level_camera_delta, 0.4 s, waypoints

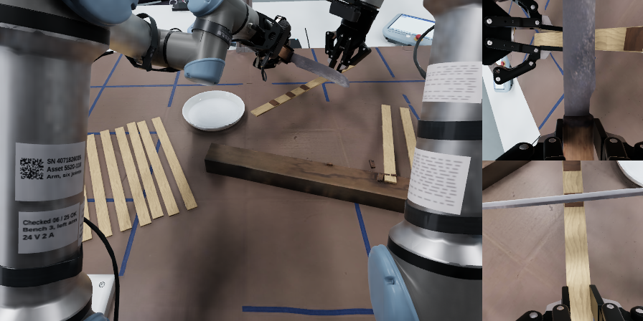R 238 476 798, -34 91 -26, -61 0 79, 23. L 106 430 809, 60 66 46, -47 75 -46, 30. Camera 601, -2 71 70, 100 3 0

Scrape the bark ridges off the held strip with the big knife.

R500500500500500500477 L511515505505509501471
